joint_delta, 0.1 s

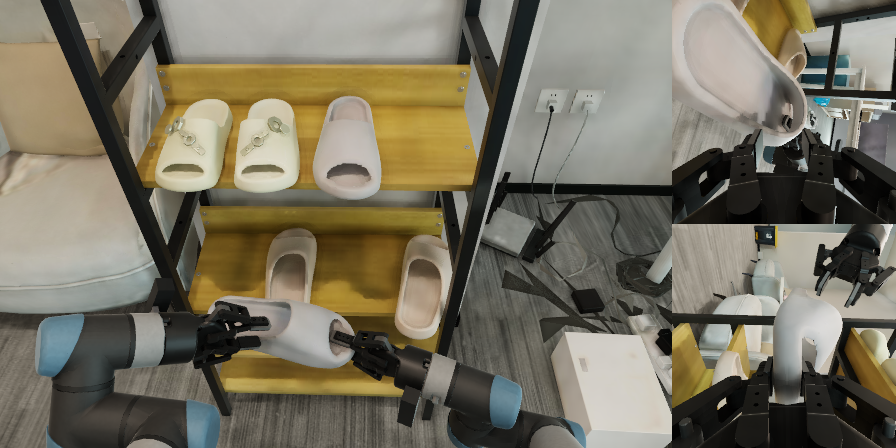R joints -192 -53 103 -230 -9 -92, 615 6 610, 36 93 0, -2 1 100, 21. L joints -185 -84 107 -156 -139 -51, 583 147 688, 38 -79 -48, 21 -43 88, 38. Camera 151 -9 1401, 69 3 -72, 4 -100 -1

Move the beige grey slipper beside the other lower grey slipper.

R500426601506376470479 L478509537385530412505
